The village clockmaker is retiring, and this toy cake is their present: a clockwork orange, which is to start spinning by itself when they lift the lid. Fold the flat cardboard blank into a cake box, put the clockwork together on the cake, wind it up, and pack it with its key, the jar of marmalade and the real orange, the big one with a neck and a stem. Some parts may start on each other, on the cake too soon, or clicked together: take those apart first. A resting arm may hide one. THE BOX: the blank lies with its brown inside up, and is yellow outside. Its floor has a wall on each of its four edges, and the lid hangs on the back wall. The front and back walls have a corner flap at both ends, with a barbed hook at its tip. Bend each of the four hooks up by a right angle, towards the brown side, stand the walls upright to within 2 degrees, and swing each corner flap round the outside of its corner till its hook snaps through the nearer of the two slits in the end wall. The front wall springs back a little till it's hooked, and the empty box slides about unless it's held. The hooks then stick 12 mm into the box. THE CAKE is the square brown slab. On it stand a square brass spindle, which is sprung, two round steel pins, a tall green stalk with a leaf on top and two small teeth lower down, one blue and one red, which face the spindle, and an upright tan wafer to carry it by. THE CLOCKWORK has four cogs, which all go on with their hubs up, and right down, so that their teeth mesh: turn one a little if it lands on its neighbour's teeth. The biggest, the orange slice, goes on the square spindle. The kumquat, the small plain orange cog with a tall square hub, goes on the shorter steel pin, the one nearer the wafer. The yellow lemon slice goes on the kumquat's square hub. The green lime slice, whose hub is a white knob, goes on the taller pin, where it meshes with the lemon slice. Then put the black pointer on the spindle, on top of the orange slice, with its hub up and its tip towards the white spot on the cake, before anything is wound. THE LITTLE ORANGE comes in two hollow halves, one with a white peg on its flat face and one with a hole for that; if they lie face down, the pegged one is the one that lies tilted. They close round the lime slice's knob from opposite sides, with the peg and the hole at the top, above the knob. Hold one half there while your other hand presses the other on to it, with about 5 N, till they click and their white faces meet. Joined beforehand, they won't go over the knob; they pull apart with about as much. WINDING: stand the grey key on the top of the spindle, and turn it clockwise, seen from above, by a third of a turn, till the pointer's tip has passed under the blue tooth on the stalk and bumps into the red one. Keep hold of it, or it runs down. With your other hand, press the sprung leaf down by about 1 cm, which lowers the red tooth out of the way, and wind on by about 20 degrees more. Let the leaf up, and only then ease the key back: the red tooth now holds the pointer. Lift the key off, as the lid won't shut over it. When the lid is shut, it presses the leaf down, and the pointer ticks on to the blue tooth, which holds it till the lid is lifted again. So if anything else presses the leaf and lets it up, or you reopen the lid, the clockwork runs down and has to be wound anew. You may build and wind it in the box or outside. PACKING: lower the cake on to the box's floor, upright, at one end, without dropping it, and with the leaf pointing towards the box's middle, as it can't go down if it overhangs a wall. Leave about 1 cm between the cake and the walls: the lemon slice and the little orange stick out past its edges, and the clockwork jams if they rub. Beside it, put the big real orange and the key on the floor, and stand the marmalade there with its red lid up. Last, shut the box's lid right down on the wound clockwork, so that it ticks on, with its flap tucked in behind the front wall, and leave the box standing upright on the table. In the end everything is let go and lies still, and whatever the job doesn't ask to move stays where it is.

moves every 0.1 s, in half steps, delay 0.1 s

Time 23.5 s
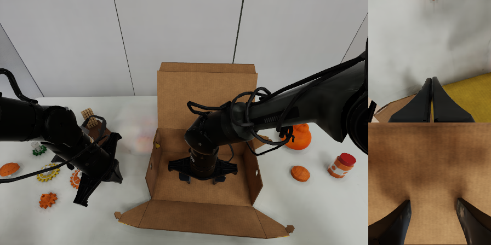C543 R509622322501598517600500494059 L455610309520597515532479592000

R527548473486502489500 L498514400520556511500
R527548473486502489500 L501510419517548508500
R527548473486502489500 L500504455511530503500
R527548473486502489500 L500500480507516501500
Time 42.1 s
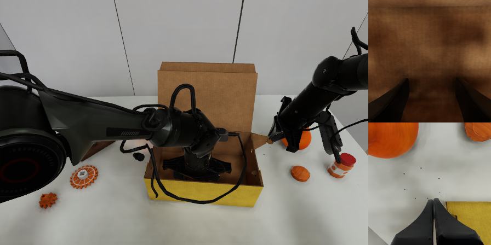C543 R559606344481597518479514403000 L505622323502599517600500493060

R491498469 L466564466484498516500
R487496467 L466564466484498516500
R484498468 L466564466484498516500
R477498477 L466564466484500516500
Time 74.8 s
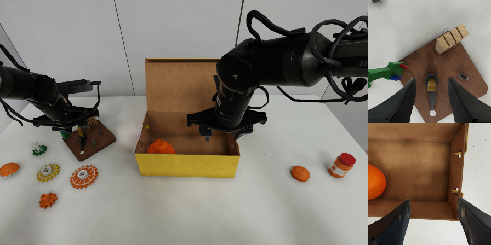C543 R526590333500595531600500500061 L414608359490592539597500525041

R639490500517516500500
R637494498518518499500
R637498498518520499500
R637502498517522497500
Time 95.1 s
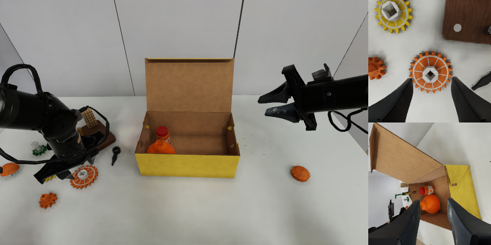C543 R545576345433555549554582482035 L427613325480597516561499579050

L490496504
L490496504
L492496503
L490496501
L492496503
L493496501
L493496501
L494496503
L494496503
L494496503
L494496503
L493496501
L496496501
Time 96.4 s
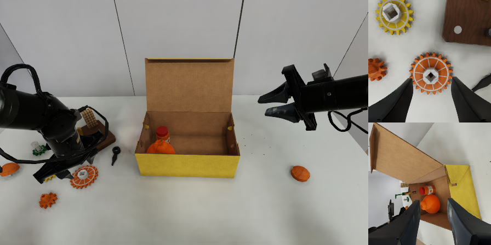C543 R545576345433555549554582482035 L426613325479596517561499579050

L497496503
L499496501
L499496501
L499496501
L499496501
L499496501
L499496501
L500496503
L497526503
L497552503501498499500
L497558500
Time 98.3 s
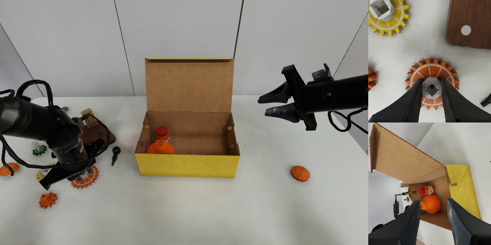C543 R545576345433555549554582482035 L425620326479596517560499580024

L501506496499498499478
L500482497
L497458500500498500490
L492434523503496503490
L485422544503492503490
L475412568503490503490
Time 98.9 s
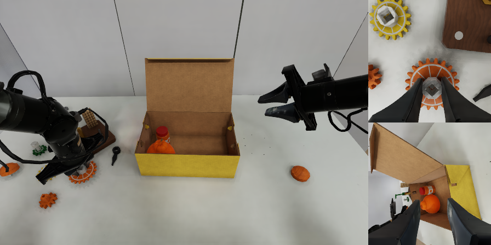C543 R545576345433555549554582482035 L425613329478596519559498580024

L468406583501488501490
L463416596499486499490
L462434600494486497490
L466462588490490496490
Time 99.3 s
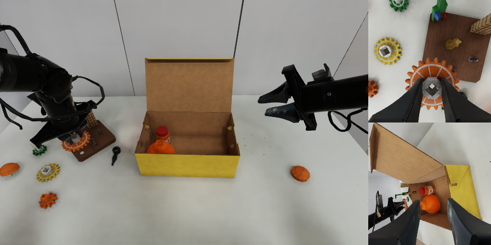C543 R545576345433555549554582482035 L419598347476595520553496585024

L473480575490492496490
L482502552492494497490
L489516537493496496490
L496532518496498496490
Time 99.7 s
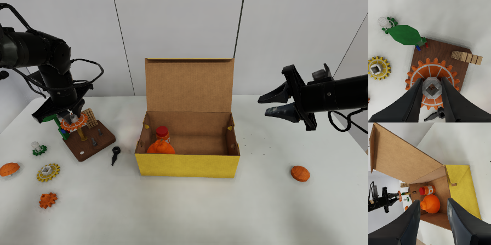C543 R545576345433555549554582482035 L414596358476596516549498587024

L501540507
L504530501
L504518501
L504510501
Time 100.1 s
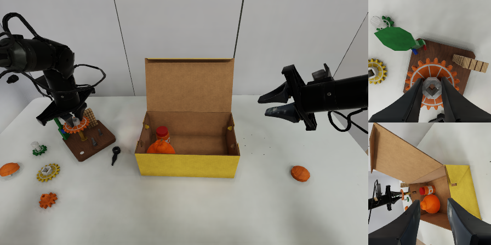C543 R545576345433555549554582482035 L414601358476596514550500587024

L504506501
L504506501
L506506500
L504506501
L504506501
L504506501
L504504501
L504504501
L504504501
L504504501
L504504501
L503502500
L503502500
hold
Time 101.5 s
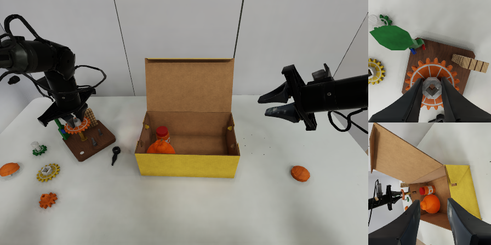C543 R545576345433555549554582482035 L414601359477596514549499587024

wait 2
L496504499
L492508500
L493510499
L496510499
L500514497
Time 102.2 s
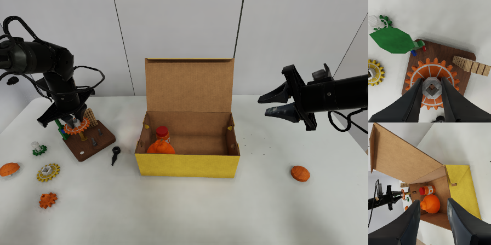C543 R545576345433555549554582482035 L413602359477596514549499587024

L501516499
L501518499
L500518500
L500518500
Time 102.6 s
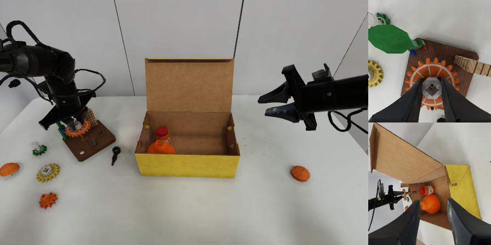C543 R545576345433555549554582482035 L413605358478597514549499587024

L500516500
L500518500
L497518500
L497516500
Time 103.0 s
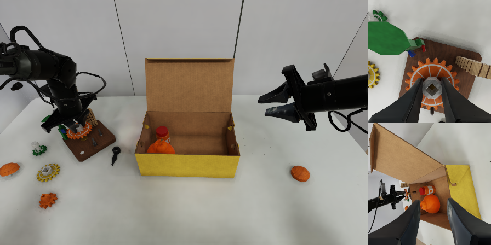C543 R545576345433555549554582482035 L413608358478597514549499587024

L497516500
L497516500
L497516500
L496516501
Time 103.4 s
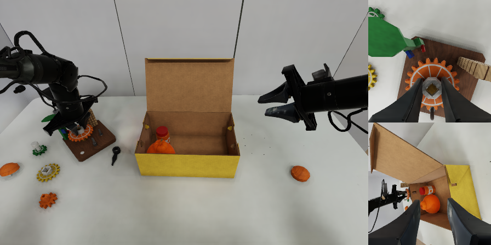C543 R545576345433555549554582482035 L413610358478597514549499587024

L496516501
L497516500
L497516500
L497516500
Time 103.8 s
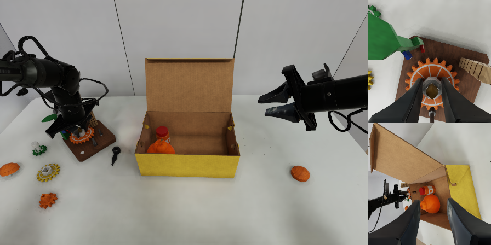C543 R545576345433555549554582482035 L413613358478597513549499587024

L497516500
L496516499
L496516496497500503490
L496514496
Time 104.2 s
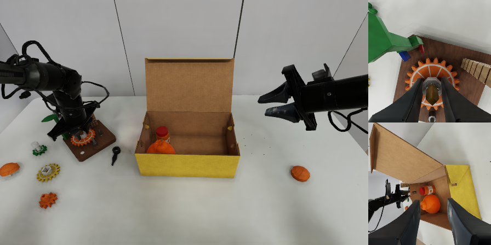C543 R545576345433555549554582482035 L414615358478597514549499587024

L497514494
L497516492494500503490
L497518489494500503490
L497522486493500501490
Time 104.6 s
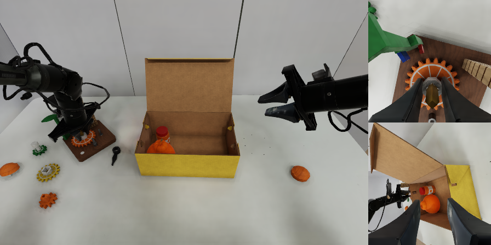C543 R545576345433555549554582482035 L414616358478597513548499588024

L497526483492500503490
L496530482490500501490
L497534477489500503490
L499538476487500501490
L500542475487500501490
L500500500500500500490
hold
L500504497
L500506497
L500504497499500501514
L500504497499500501514
L500504497499500501512
hold
L500480497
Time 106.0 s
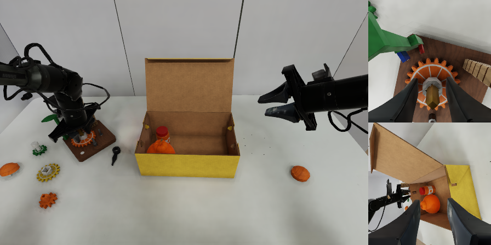C543 R545576345433555549554582482035 L414616358478597513548499588036

L499456496
L499434487501512499500
L499418482503524497500
L498424451500546497500
L496438417494562497500
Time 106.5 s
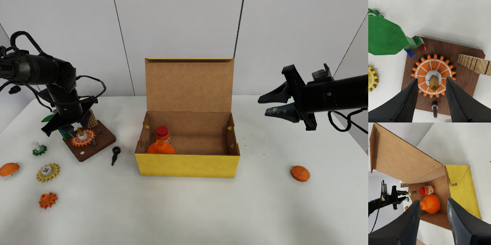C543 R545576345433555549554582482035 L414606355481597516557498582036

L490462388490572499500
L491476381493574499500
L493492380494574497500
L493504380494574497500
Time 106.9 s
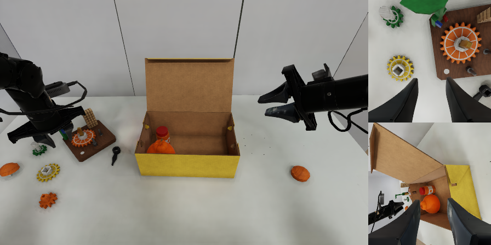C543 R545576345433555549554582482035 L411602335489598515584501554036

L493518383496570499500
L494528384496568499500
L496534397497560500500
L494536410497552500500
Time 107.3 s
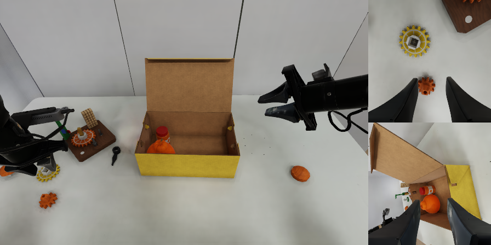C543 R545576345433555549554582482035 L410606314496599513598501519036

L497538446500534500500
L499542476501518499500
L500526497504508499500
L500514503
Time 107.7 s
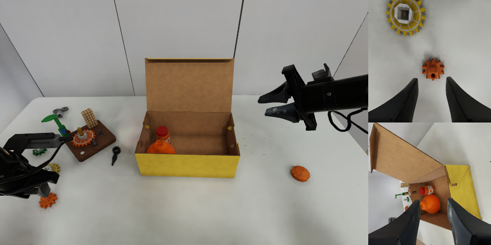C543 R545576345433555549554582482035 L409612306499599512600501505036

L501504501
hold
hold
hold
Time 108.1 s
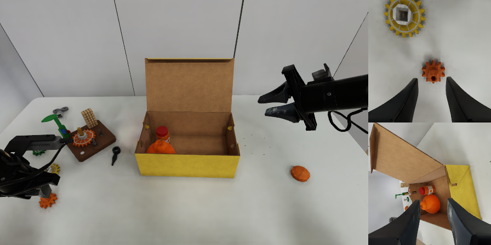C543 R545576345433555549554582482035 L409612307499599513600500504036

L503528503
L503556503
L503556503
L501542504
L501520504
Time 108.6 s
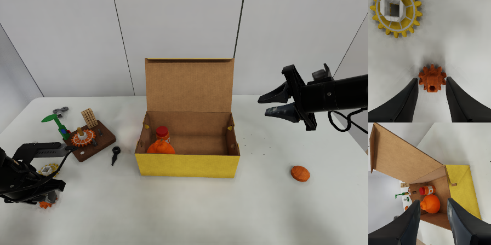C543 R545576345433555549554582482035 L410619307499599513600500504036

L501510504
L501508501501500499464
L501508501500500500464
L501510499499500499477
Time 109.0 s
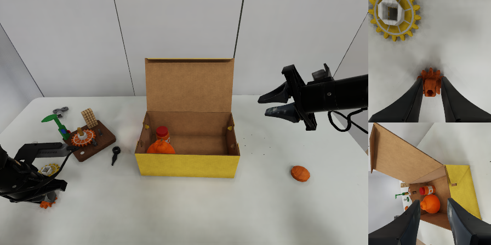C543 R545576345433555549554582482035 L410620308500599515600499505014

L500512494497500500488
L500512494497502500488
L500512494497500500488
L501488499497504500490
L503464500
L510448524500514500490
L517436551503526503490
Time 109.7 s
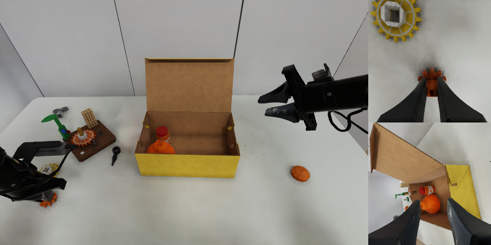C543 R545576345433555549554582482035 L410617308501599514600499504013

L526430582506538503490
L533424603507548504490
L537430613504552504490
L541440614500552503490
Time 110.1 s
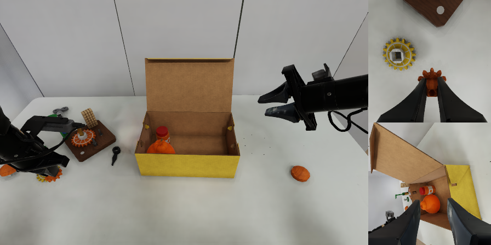C543 R545576345433555549554582482035 L414606324502598518598501482013

L544458617494550503490
L547470620493550501490
L547486617492546500490
L545498613492544500490
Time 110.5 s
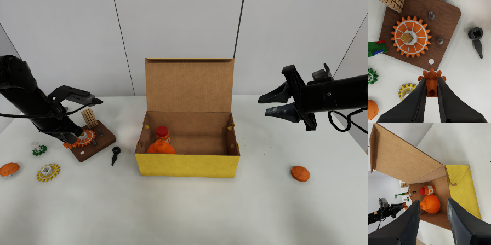C543 R545576345433555549554582482035 L420601346506599515590502456013

L540504593493538501490
L535504578494534500490
L527510552497524500490
L521514535499516499490
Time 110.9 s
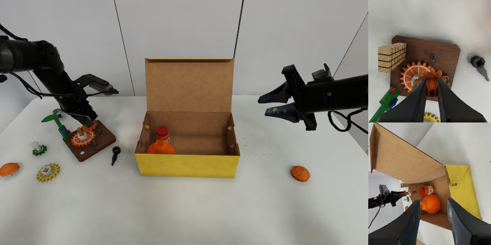C543 R545576345433555549554582482035 L424603361508599512581501441013

L516524516499508499490
L513532507
L510520504
L510508504
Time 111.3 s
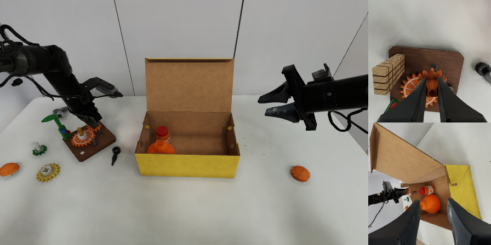C543 R545576345433555549554582482035 L425609362508599510579500439013

L510500501
L510496501
L508496500
L508494500
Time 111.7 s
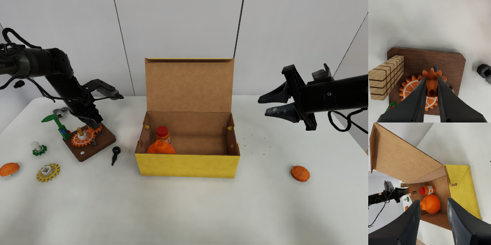C543 R545576345433555549554582482035 L425609362508599510579500439013

L510494501
L510494501
L510494501
L510494501
L510494501
L507494501
L504494501
L501496501
L499496501
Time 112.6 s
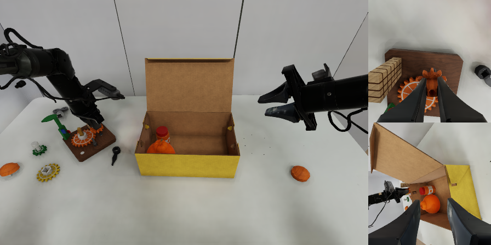C543 R545576345433555549554582482035 L426609362509599510578499438013

L499496501
L500496500
L499496501
L499496501
L499496501
L499496501
L499496501
L499496501
L500496500
L499496501
L504496499501502501490
L508498497
L507500499
L504504499
L500510500
L497514500
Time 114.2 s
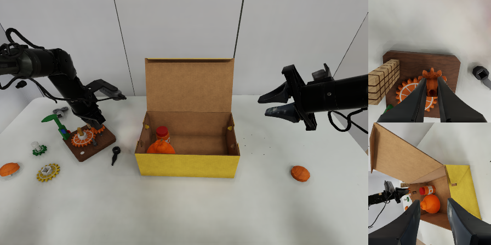C543 R545576345433555549554582482035 L427609362509599511578500437013

L497516500
L499520499
L497524497
L497526497
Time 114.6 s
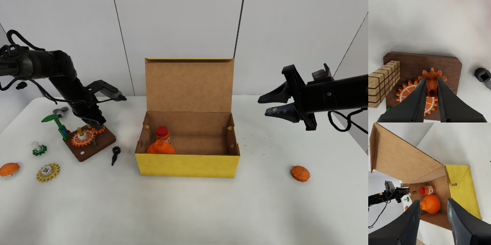C543 R545576345433555549554582482035 L427610363509599512578501437013

L499528496
L499532496
L499530496
L499528493496502501490
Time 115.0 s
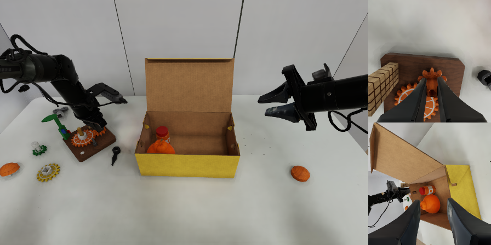C543 R545576345433555549554582482035 L427613363509599512578501437013

L499526490
L499524490494502500490
L499526487492500500490
L499528484490500501490
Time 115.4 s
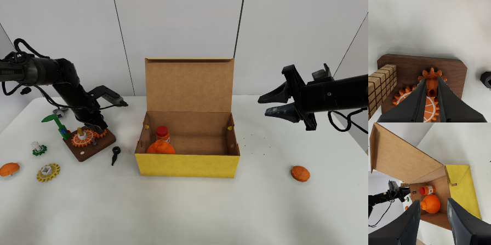C543 R545576345433555549554582482035 L427615363509599512577501437013

L499526482490500501490
L497528480489500500490
L497534477487500501490
L499536476487500501490
L497542475486500500490
L497546472484500501490
L497548469483500500490
L497552466482500501490
L500500500500500500490
hold
L500506497
L499506496
L499506496497500500514
L499506496497500500514
L499506496497500500512
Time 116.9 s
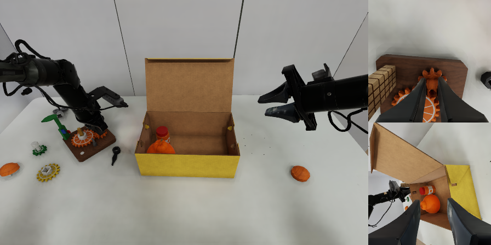C543 R545576345433555549554582482035 L427615363509599512577501437025

L500506494
L500482494
L499458493
L491434486503494500510
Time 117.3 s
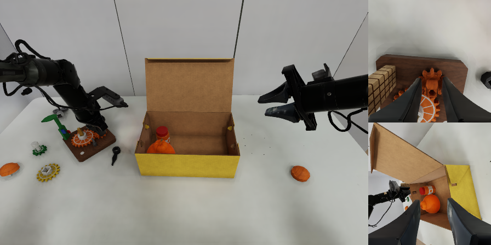C543 R545576345433555549554582482035 L427615362509599511577500436027

L483416480508488500510
L456424453510474499519
L433444425507464499515
L412474407503454500508
